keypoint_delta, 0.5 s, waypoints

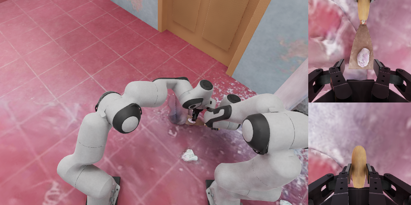R 373 1112 518, -5 100 1, -30 -1 -95, 27. L 243 1057 568, -1 100 2, -30 2 -95, 56. Camera 1191, -1 85 53, 100 1 0

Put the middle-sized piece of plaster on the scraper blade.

R500500500492500475508500526 L493484497502498495503501495
